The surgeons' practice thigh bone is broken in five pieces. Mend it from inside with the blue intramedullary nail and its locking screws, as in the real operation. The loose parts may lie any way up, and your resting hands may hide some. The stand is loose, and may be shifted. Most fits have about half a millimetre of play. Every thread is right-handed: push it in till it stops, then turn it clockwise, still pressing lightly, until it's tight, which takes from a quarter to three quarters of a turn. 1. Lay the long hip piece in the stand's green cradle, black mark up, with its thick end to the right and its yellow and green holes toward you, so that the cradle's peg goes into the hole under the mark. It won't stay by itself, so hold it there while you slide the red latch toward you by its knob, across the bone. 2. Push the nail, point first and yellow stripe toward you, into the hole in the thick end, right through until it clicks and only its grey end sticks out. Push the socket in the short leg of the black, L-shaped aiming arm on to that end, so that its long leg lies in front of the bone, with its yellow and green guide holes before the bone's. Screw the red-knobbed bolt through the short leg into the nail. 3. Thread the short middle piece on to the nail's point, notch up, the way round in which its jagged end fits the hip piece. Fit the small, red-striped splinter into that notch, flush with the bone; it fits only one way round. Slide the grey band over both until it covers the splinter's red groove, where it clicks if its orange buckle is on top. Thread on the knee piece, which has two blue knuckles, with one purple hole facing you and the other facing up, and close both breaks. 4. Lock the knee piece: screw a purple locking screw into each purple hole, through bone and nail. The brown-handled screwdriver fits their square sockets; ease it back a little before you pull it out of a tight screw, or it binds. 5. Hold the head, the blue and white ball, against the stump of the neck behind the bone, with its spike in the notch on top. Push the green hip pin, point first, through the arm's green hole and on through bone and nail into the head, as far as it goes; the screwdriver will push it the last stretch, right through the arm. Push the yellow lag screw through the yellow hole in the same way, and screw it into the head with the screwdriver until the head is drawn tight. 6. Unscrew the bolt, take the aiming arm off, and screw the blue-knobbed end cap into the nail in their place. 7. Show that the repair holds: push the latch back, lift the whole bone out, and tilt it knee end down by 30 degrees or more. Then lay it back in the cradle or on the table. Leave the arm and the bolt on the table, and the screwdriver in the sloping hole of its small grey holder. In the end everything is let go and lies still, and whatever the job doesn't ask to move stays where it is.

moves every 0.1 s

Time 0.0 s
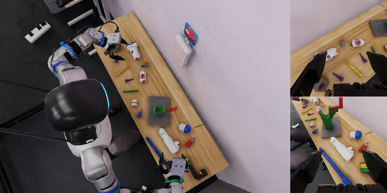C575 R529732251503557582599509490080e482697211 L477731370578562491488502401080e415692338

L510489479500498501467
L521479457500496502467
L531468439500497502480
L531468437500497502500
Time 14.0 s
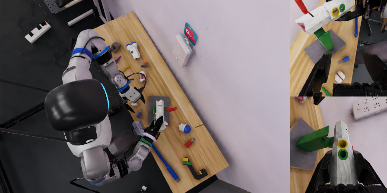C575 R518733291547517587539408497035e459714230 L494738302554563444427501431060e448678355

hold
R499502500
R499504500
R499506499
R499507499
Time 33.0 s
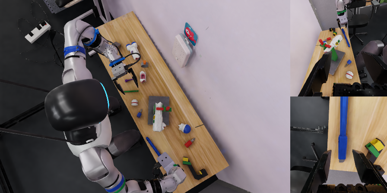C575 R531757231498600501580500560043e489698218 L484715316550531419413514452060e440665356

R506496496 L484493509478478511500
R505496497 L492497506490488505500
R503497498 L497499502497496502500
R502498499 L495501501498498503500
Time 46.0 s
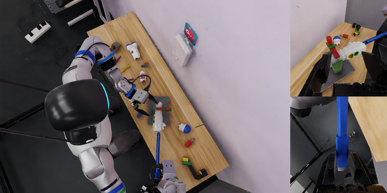C575 R513745223464593505593537494022e491680208 L509729298578540451447500415060e452685352

R498502506
R498502508
R498502511
R498501513
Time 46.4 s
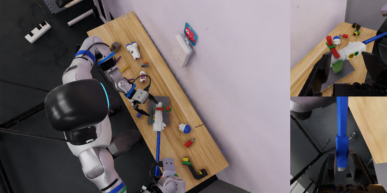C575 R513745225464593506593537493022e492681209 L509729298578540451447500415060e452685352

R498502510e506498504
R498502504e505496503
R495503501
R496503500
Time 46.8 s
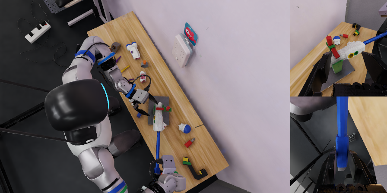C575 R513745227463593505593537494022e494680209 L509729298578540451447500415060e452685352

R498502500
hold
hold
hold
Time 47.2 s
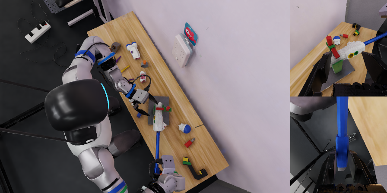C575 R513745227463593505593537494022e494680210 L509729298578540451447500415060e452685352

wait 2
R500499506501500500490
R500498512502499500490
R500498516
R500499517
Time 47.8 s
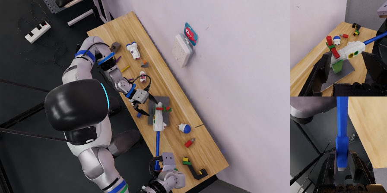C575 R513745231463593506593537495022e494681210 L509729298578540451447500415060e452685352

R499500511
R499500505
hold
hold
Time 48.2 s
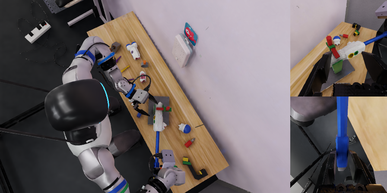C575 R513745233463593507593538495022e495681211 L509729298578540451447500415060e452685352

hold
hold
R500499515501500500490
R501499530502499500490
R500499540
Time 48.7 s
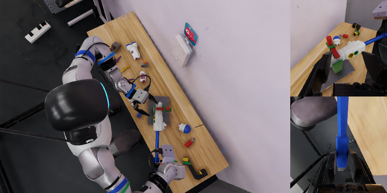C575 R513745240463592508593538496022e497683214 L509729298578540451447500415060e452685352

R501499539
R500499538
R499499542
R499499541e517502532
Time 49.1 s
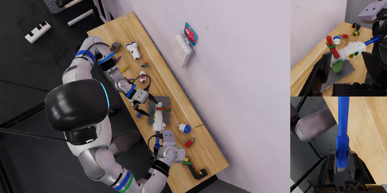C575 R514744255464593508593536497022e502686223 L509729298578540451447500415060e452685352

R499500541e516500534
R498500524
R496502510
R496501501
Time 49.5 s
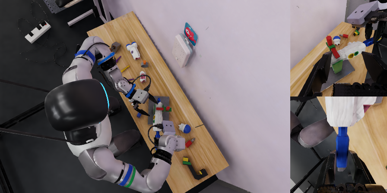C575 R514744263464593508593537496022e506686230 L509729298578540451447500415060e452685352

R497501501
R498501501
R498501501
R498501501
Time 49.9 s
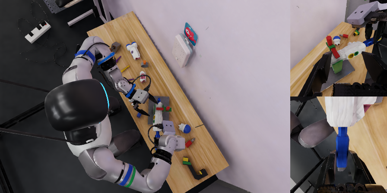C575 R514744263463593508593537496022e506686231 L509729298578540451447500415060e452685352

R498501501
R498500501
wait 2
R499499503499499500490
R500499505498499500490
R501498508
R501498511498499500490
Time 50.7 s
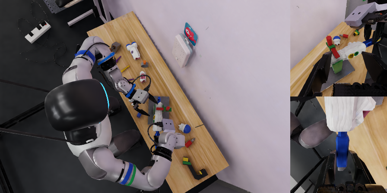C575 R514744265463593506593537495022e506686233 L509729298578540451447500415060e452685352

R501498513
R501498515
R501498515
R502498516501499500490
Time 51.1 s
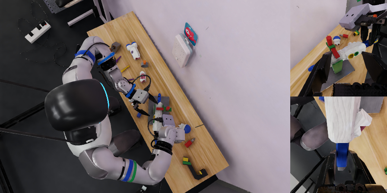C575 R514744269463593504593537494022e507686237 L509729298578540451447500415060e452685352

R502499511
R502499508e503495504
R501499503e502495501
R499499503
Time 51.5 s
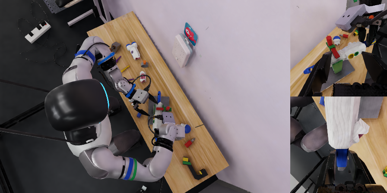C575 R514744271463593504593537495022e508685240 L509729298578540451447500415060e452685352

R500499502
R500499502
R500499502
R500499502
R500499502
R500499502
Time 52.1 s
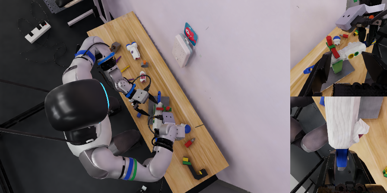C575 R514744271463593504593537495022e508685240 L509729298578540451447500415060e452685352

R500499502
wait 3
R500499501500500500514
R499499501500500500512
R500500500500500500509
R504501495
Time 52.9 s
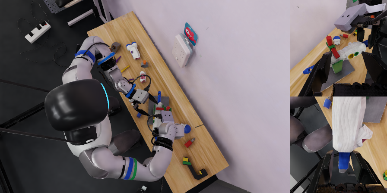C575 R513743273462592505592538499033e507686238 L509729298578540451447500415060e452685352

R503501489512507499500
R503501484525512499500
R500498486536514499500
R502493495540513497500
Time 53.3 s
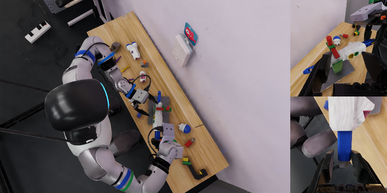C575 R512746265463586534591541494033e500689223 L509729298578540451447500415060e452685352

R506492491540515496500
R509489492541515495500
R509490495527510496500
R508492498513505496500
